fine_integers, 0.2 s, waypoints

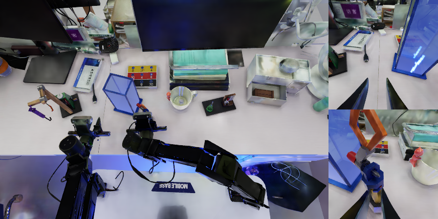R 304 124 61, 93 5 -36, 8 -99 9, 17. L 271 344 95, 94 0 -34, 2 -100 4, 29. Camera 7 5 866, 38 5 -92, 5 -100 -4
30434,12401,6071,25619,1865,17669,1708,27051,34364,9507,25477,611,17906,2879

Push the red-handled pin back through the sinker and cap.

30944,12583,6450,25517,912,18214,0,27259,34734,9376,25510,957,18130,3010
